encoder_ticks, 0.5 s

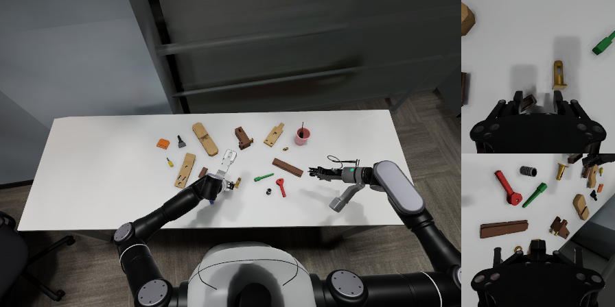R joints 53 89 -60 -103 -25 -51 22, 407 -286 204, 33 62 -71, 18 69 70, 0. L joints -49 33 64 -107 -119 53 74, 433 52 83, 39 -20 -90, -45 -89 0, 37. Camera 59 29 1159, 43 0 -90, -5 -100 -2
2651,3057,1369,874,1763,1463,2297,0,1488,2423,2775,832,692,2655,2892,37

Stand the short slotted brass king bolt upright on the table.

2650,3059,1371,873,1763,1464,2294,0,1406,2363,2875,918,648,2622,2876,37
